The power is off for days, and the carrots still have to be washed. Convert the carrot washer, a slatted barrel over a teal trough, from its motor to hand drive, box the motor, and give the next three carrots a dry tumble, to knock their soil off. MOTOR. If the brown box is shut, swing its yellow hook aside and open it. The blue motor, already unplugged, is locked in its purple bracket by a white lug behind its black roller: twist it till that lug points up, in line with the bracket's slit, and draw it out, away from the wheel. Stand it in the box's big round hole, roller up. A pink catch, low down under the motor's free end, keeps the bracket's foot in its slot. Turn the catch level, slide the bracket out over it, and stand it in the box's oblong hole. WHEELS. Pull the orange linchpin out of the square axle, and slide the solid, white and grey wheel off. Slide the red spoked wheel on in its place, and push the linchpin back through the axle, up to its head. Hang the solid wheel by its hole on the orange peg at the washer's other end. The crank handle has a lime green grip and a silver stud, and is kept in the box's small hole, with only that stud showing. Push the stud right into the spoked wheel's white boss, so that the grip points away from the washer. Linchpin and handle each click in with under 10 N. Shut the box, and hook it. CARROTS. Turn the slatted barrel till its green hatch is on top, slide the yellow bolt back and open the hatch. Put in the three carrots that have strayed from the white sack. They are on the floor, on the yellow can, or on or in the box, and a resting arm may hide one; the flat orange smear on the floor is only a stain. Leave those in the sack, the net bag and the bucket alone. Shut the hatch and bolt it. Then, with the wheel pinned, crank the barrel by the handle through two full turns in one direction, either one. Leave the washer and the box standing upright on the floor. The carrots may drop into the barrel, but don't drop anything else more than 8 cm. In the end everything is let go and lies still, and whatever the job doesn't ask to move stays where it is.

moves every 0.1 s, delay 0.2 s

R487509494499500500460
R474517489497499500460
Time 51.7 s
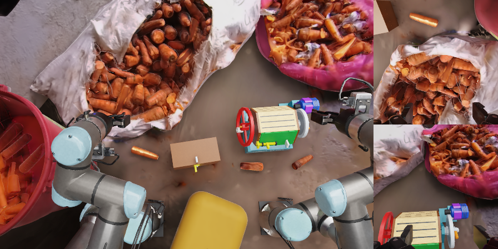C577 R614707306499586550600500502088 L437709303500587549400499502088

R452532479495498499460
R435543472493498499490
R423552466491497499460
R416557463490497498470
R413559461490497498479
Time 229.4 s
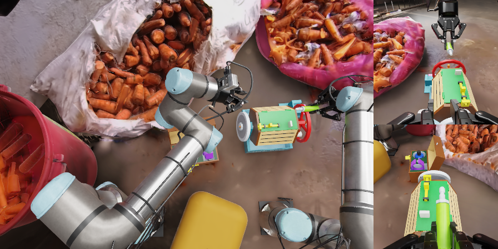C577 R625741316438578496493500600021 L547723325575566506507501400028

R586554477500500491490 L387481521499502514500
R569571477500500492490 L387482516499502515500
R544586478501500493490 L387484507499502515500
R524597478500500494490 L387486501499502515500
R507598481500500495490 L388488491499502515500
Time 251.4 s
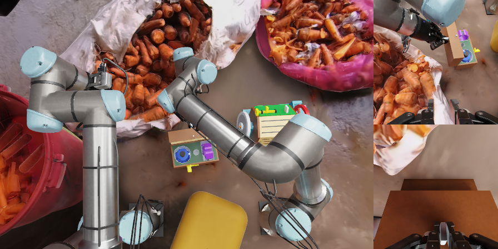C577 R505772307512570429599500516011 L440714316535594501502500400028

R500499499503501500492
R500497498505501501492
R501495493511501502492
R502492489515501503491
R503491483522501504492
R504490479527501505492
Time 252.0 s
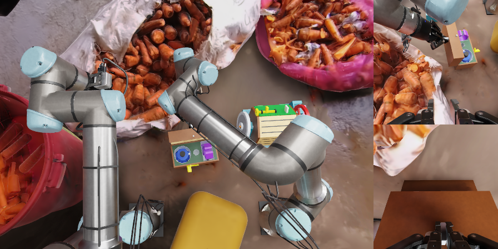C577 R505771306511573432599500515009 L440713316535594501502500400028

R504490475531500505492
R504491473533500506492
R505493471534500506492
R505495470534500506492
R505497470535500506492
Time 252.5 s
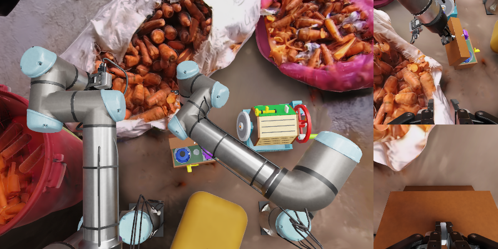C577 R506769300507589455599500515009 L440713316535594501502500400028

R505499470535501507492
R505502470535501507492
R505504470535500507492
R505507471535500507492
R504509472535500507492
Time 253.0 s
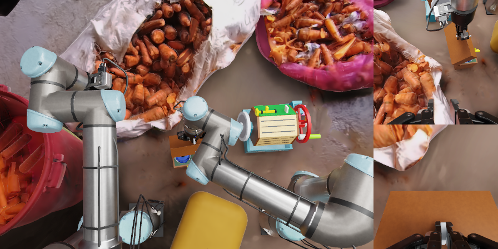C577 R508769291502599490599500515009 L440713316535594501502500400028

R504511473535500507492
R504512473535500507492
R503515474534500506492
R503517475534500506492
R503518478532500505492
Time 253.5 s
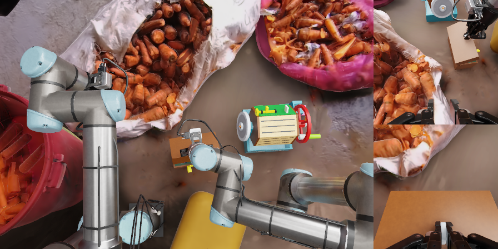C577 R509772283496596527599500515009 L440713316535594501502500400028

R503518481529500505492
R502516486524499504492
R502513489519499503492
R501509493513499502492
R501506495508500502492
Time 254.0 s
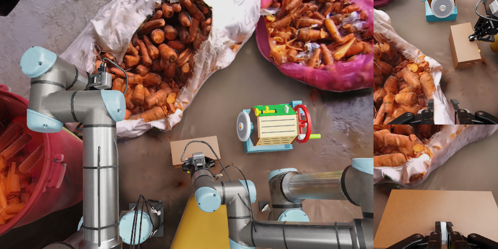C577 R510777277492583556599499515009 L440713316535594501502500400028

R501503497504500501492
R500502498
R500501499
hold
hold
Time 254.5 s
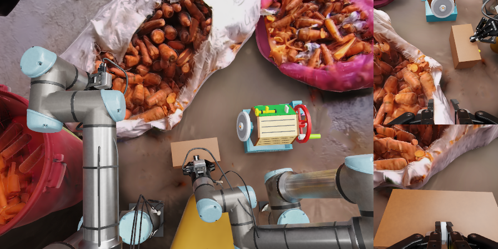C577 R510779276491577563599500515009 L440713316535594501502500400028

hold
R501500500500500500530
R501501500500500500530
R501500500500500500530
R501500500500500500530
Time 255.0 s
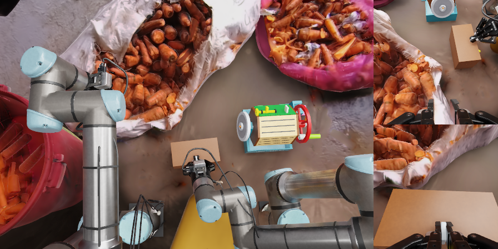C577 R510779276491577563599500515009 L440713316535594501502500400028

R501493498500500500516
R501485496
R498475486493500500500
R494467477486501499500
R488474468474502497500
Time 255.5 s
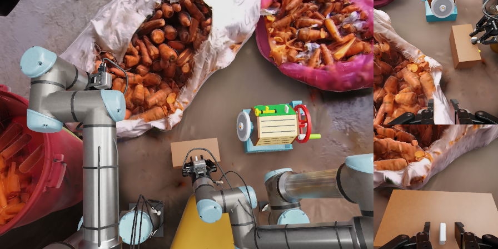C577 R510777275491577563599499515039 L440713316535594501502500400028

R484482462465502496500
R485497466461503495500
R487509472461503495500
R491515481466502496500
R494517488472502497500
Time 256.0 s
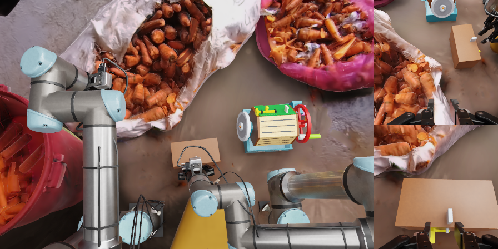C577 R507771266495591540599500513039 L440714316535594501502500400028

R496513493481501498500
R498509497488501499500
R499505498493501499500
R499502499496500500500
hold
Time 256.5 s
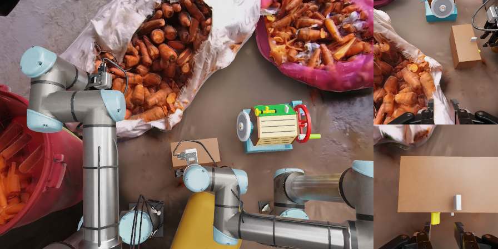C577 R505776263499599515599500511039 L440714316535594501502500400028

hold
hold
hold
hold
hold
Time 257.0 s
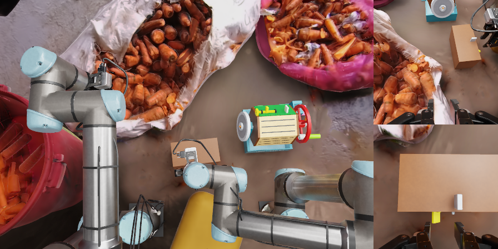C577 R505776262499599512599500512039 L440714316535594501502500400028

hold
R499511500
R498523499
R498540498
R498553497
R498553498
R499549499
R500540499
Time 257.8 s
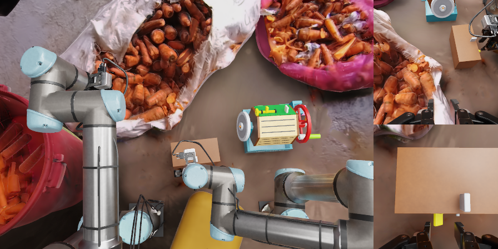C577 R504784262498599512599501512039 L440714316535594501502500400028

R501531500
R505519500
R508510500
R510501500
R510495501
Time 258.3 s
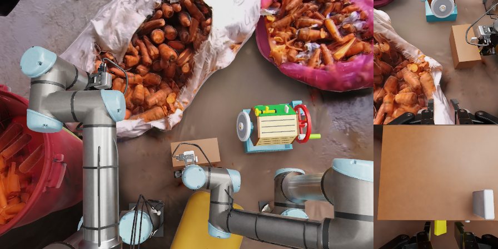C577 R504795262498599512599500512039 L440714316535594501502500400028

R511490501
R512487502
R513486502
R515486502
R516487502
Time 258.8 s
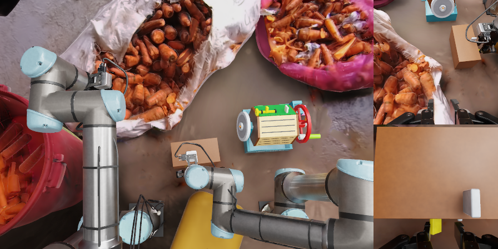C577 R506793262498599512599501512039 L440714316535594501502500400028

R517488501
R516491501
R515493501
R513495501
R511497501
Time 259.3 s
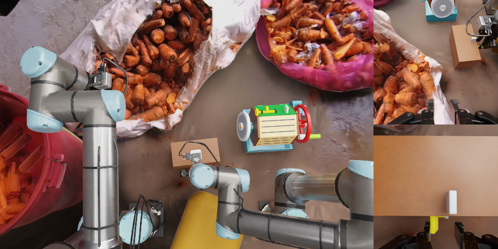C577 R510789262498599512599501512039 L440714316535594501502500400028

R508498501
R506500501
R504500501
R503501500
R502501500
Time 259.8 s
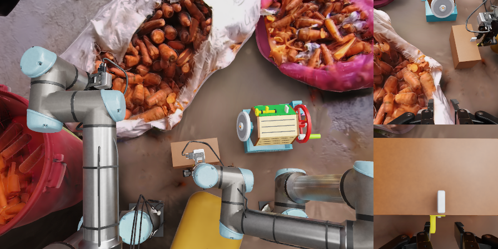C577 R513788263498599512599501512039 L440714316535594501502500400028

R502501500
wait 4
R499493499
R498485498
R498465495
R496445493
R498433491
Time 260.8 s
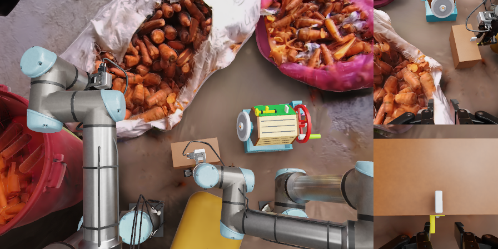C577 R514787263499599512599500512039 L440714316535594501502500400028

R500427491
R501434492
R501443493
R501460495
R500474497
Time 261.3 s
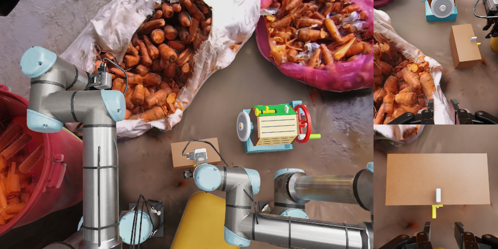C577 R514769260499599512599500512039 L440714316535594501502500400028

R499485498
R498492499
R498495499
R498497500
R498499500
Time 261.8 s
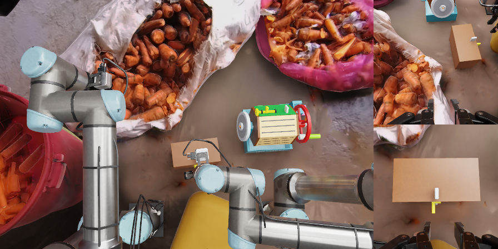C577 R514761259499599512599500512039 L440714316535594501502500400028

hold
hold
hold
hold
hold
hold
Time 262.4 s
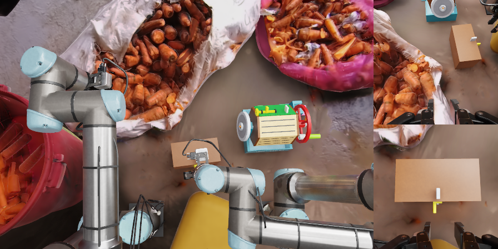C577 R514760259498599512599500512039 L440714316535594501502500400028

hold
hold
hold
hold
hold
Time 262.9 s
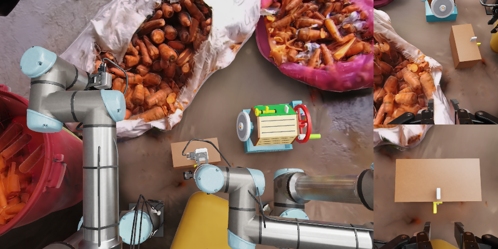C577 R514761259498599512599500512039 L440714316535594501502500400028

hold
hold
hold
hold
hold
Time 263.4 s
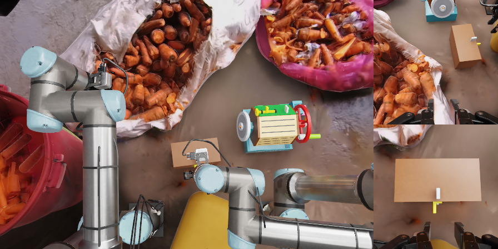C577 R514761259499599512599500512039 L440714316535594501502500400028

hold
hold
hold
hold
hold
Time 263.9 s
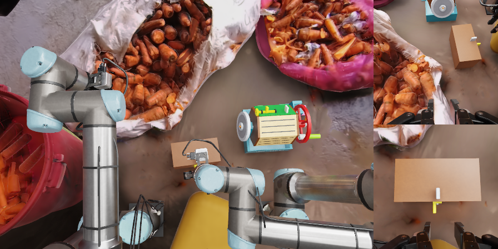C577 R514761259499599512599500512039 L440714316535594501502500400028

done
